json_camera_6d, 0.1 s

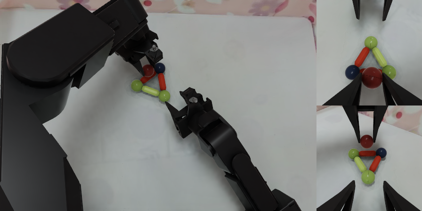R 46 -14 743, -54 -54 65, 80 -57 19, 45. L -31 -101 763, 31 63 71, -76 61 -21, 33. Camera 790, 7 -24 -97
{"right": {"position": [0.046, -0.014, 0.743], "rotation": [-0.262, -0.621, -0.738, 0.801, -0.566, 0.192], "gripper": 0.045}, "left": {"position": [-0.031, -0.101, 0.763], "rotation": [0.569, 0.477, -0.669, -0.763, 0.610, -0.213], "gripper": 0.033}}

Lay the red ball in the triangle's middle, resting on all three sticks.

{"right": {"position": [0.046, -0.014, 0.743], "rotation": [-0.262, -0.621, -0.739, 0.801, -0.567, 0.192], "gripper": 0.046}, "left": {"position": [-0.029, -0.099, 0.762], "rotation": [0.564, 0.478, -0.673, -0.767, 0.606, -0.213], "gripper": 0.023}}
